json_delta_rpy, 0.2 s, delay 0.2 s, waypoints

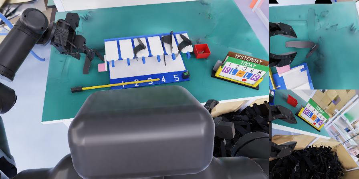R 298 -385 29, 55 -71 -44, -76 -20 -62, 69. L 600 205 81, 29 -4 -96, -21 -98 -2, 52. Camera 5 4 775, 50 -4 -87, -7 -100 0

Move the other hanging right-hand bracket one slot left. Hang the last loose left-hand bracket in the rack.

{"right": {"position": {"x": 31.6, "y": 35.0, "z": 25.3}, "rotation": {"roll": -5.8, "pitch": 0.5, "yaw": 6.5}, "grip": 0.65}, "left": {"position": {"x": 2.2, "y": 0.7, "z": -3.0}, "rotation": {"roll": 1.9, "pitch": 0.3, "yaw": 0.0}, "grip": 0.49}}
